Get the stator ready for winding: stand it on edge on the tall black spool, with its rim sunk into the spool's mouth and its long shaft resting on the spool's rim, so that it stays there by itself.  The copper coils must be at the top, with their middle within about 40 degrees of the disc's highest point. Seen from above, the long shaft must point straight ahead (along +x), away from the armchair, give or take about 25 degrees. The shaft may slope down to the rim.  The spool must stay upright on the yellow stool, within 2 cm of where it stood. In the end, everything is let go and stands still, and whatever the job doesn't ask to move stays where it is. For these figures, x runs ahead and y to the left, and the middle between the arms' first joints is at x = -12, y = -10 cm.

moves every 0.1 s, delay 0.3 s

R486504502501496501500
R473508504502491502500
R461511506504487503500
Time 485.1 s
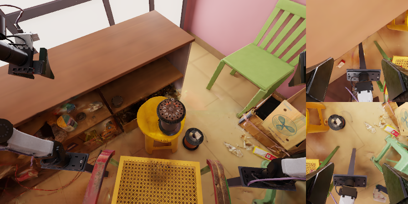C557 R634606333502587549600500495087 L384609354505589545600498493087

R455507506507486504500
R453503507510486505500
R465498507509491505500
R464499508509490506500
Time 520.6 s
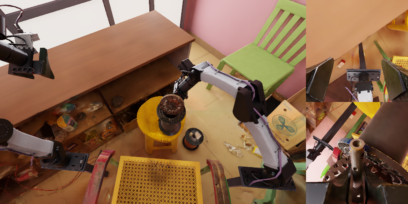C557 R519670355438576482576554465014 L384609354505589545600498493087

R501507496497499499490
R502507497
R502506498
R503506499500500497490
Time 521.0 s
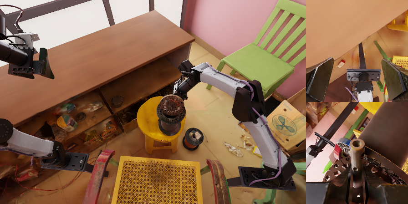C557 R519671354435573479575555463014 L384609354505589545600498493087

R503506500500500496490
R504506500500500496490
R504506500500500497490
R504505500501501497490
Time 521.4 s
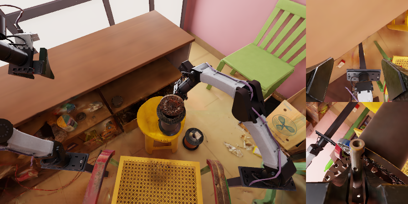C557 R519671354434572478574555462014 L384609354505589545600498493087

R504505500501500497490
R503505500501500497490
R503505500501500497490
R503505500501500497490
R504505500501501497490
R504502500501501497515
R504498500501501497515
R503498500501500497513
R502498502
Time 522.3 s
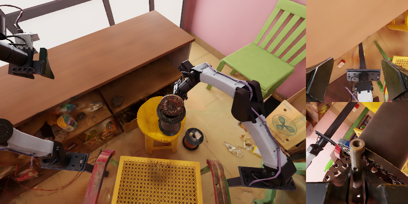C557 R519671354435572477574555462015 L384609354505589545600498493087

R501498504503501499500
R500499505504501499500
R500500505504501499500
R500500505504500499500
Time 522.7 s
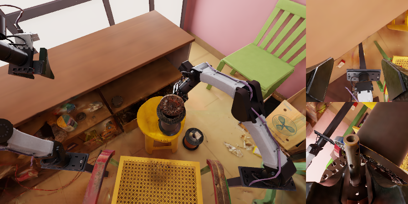C557 R520671353436573475575553460028 L384609354505589545600498493087

R500500505504500499500
R500500505504501499500
R500500505504501499500
R500500505503500500500
R500499504
R500499503
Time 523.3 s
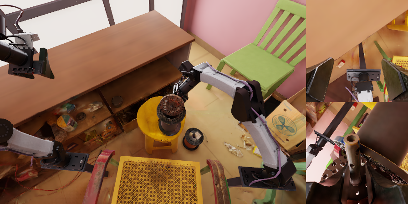C557 R520671353437573476576552460028 L384609354505589545600498493087

R499499502
R499498502
R499498502
R499498502
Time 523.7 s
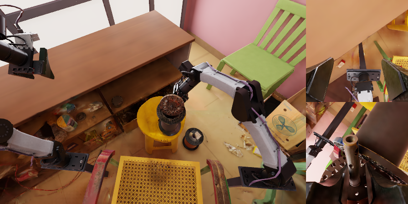C557 R520671353437574476576552461028 L384609354505589545600498493087

R499498501
R499499501
hold
R502496502
R504492502
R508487503
R511485503
R518479504499500499513
R524476505497501498513
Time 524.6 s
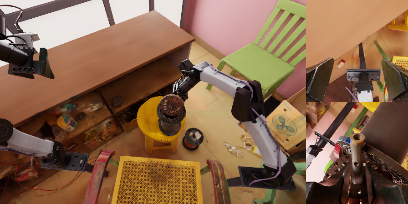C557 R519669354436573478575555463028 L384609354505589545600498493087

R531474506496501498523
R536474504495500498516
R537485498493499497540
R533498493491499497533
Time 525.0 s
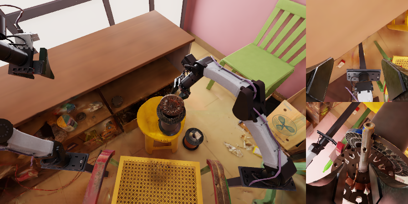C557 R525659360434573483574558465051 L384609354505589545600498493087

R527507488489498496520
R521507487490498497500
R518505487491498498500
R516504489492499499500
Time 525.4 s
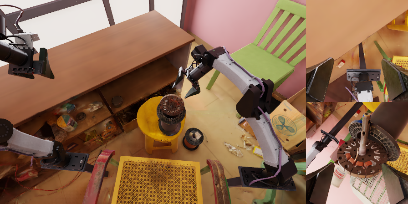C557 R533655363435574484574557465087 L384609354505589545600498493087

R516504490492499499500
R515501490492499499500
R514499491493499499500
R512499490493499500500
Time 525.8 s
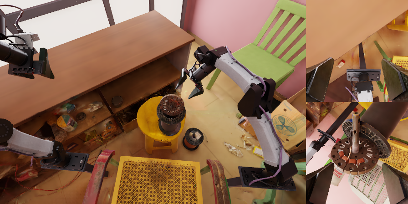C557 R537656362436575482575556465087 L384609354505589545600498493087

R509499491493500500500
R507499490493500500500
R505498489493500500500
R505499489493500500500
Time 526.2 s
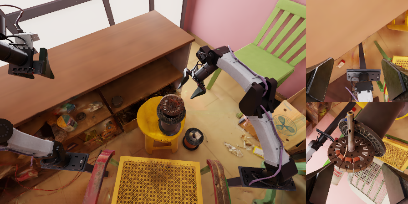C557 R539656363436575482576556465087 L384609354505589545600498493087

R505499489493500500500
R505501489493500500500
R504501491493500500500
R503500494495500500500
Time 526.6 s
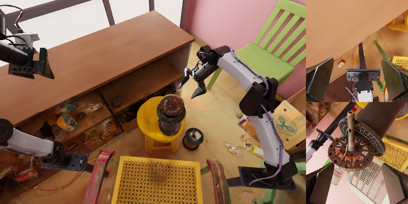C557 R539656362436575482576555465087 L384609354505589545600498493087

R501499496497500500500
hold
hold
hold
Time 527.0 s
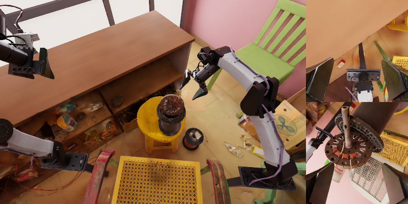C557 R541656360437574478576553462087 L384609354505589545600498493087

hold
hold
hold
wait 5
R499502501
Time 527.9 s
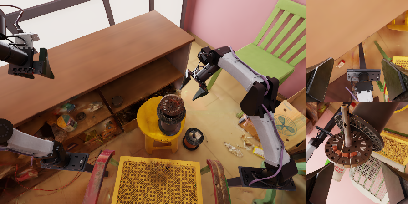C557 R541655360436574477576553462087 L384609354505589545600498493087

hold
R500503500
R500506499
R501506498
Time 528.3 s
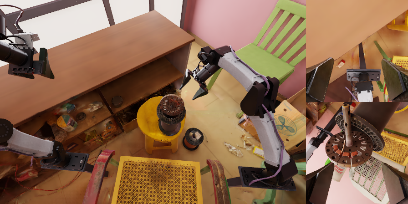C557 R540654360436574479575555463087 L384609354505589545600498493087

R501506498
R501506499
R500506498
R500506499
R500506499
R501506499
R501505499
R500504500
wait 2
